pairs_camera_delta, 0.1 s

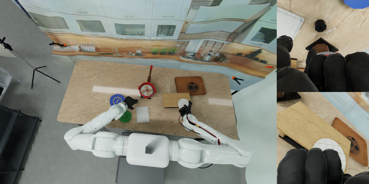R 386 99 1230, -3 -92 39, 2 -39 -92, 76, tips -57 -93 186, -41 -199 207, -24 -119 108, -11 -113 98, 0 -120 88. L -43 114 1267, 20 46 87, 31 -87 38, 37, tips -48 129 201, -37 169 196, -32 128 106, -16 126 95, -5 130 83. Camera 1332, 1 -40 -92

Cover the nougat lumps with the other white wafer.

R: position x=+11 y=+36 z=-2 rotation rx=-1.1 ry=+0.8 rz=+0.8 grip=-11 thumb thumb_x=+7 thumb_y=-5 thumb_z=+2 index index_x=+9 index_y=+10 index_z=+1 | L: position x=-28 y=+23 z=+1 rotation rx=-0.5 ry=+0.8 rz=+3.5 grip=+3 thumb thumb_x=+0 thumb_y=+0 thumb_z=+0 index index_x=+0 index_y=+0 index_z=+0
